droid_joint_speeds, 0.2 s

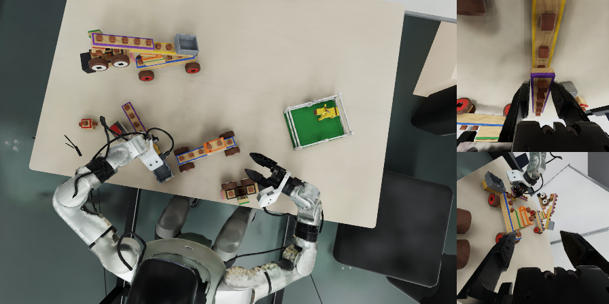R joints -37 -58 19 20 25 -51 59, 305 -108 184, 27 94 -22, 56 3 83, 71. L joints -95 74 -105 1 10 -8 -60, 301 234 48, 17 18 -97, -70 71 1, 31. Camera 268 -50 935, 7 1 -100, 25 -97 0

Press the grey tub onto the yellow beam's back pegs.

[0.00, -0.01, 0.01, 0.01, 0.00, 0.00, -0.01, 0.12, 0.04, 0.00, -0.01, 0.00, 0.03, 0.00, 0.04, 1.00]
